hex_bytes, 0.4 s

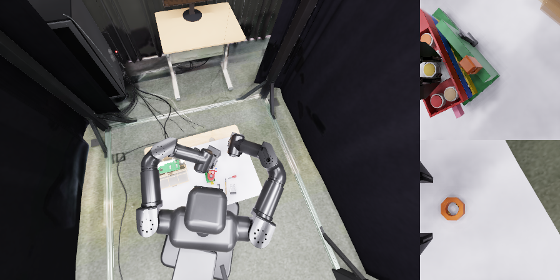R 191 1210 405, -1 100 -1, -25 -1 -97, 58. L 31 1189 288, 7 100 -5, 51 0 86, 19. Camera 1294, 2 92 38, 100 -2 0

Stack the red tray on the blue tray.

80080080080080080072C7FF8078078088127FFACA
